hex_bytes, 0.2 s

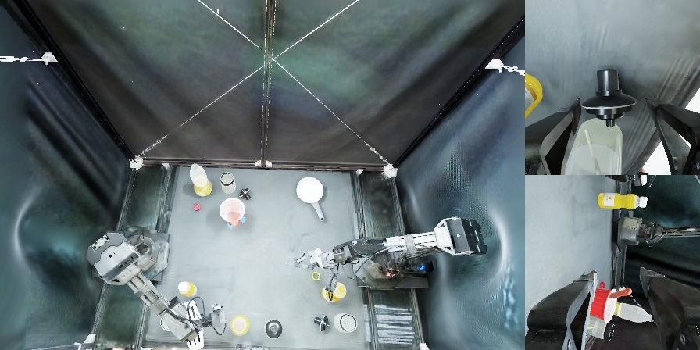R 119 1055 176, -91 38 -16, -37 -93 -6, 41. L -225 1217 -3, -4 99 12, 29 12 -95, 66. Camera 1250, 2 90 44, 100 -2 0

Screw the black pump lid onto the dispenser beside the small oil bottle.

8008008008008008006678057FC7FA80080080001C
